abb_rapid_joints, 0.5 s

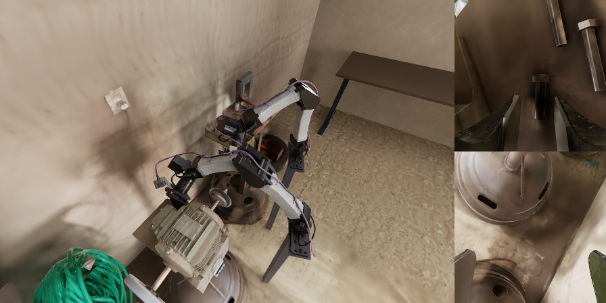R joints 25 97 66 -25 -39 -63, 334 38 1116, 13 76 -64, 96 6 26, 86. L joints -10 135 101 -28 -55 -17, 516 261 1054, 40 77 -50, 53 -64 -56, 26. Camera 223 581 1834, 14 -66 -73, -98 -21 0
T_ROB_R: MoveAbsJ [25.2,97.5,66.0,-24.5,-39.0,-63.1], vmax, fine, tool0;
T_ROB_R: g_MoveTo 86.4;
T_ROB_L: MoveAbsJ [-9.8,135.0,101.4,-27.7,-55.4,-16.6], vmax, fine, tool0;
T_ROB_L: g_MoveTo 25.6;

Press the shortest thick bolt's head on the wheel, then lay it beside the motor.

T_ROB_R: g_MoveTo 87.0;
T_ROB_L: MoveAbsJ [-14.0,128.0,111.2,-47.0,-53.1,-23.2], vmax, fine, tool0;
T_ROB_L: g_MoveTo 53.3;
